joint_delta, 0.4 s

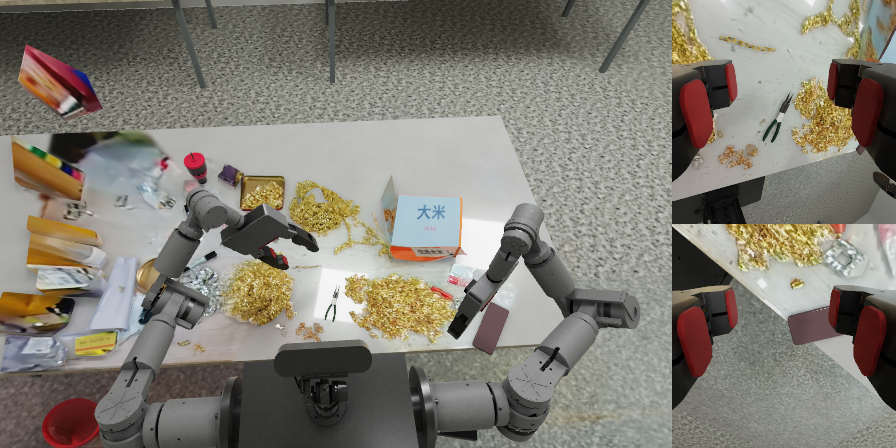R joints -20 37 57 -112 93 133 13, 300 -444 149, -1 -2 -100, 65 -76 1, 106. L joints -153 -92 127 -71 -56 97 -63, 555 80 160, 10 -51 -86, 15 -84 52, 106. Camera -147 -10 1380, 56 -3 -83, -6 -100 0

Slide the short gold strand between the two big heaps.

L614494509540529330571500
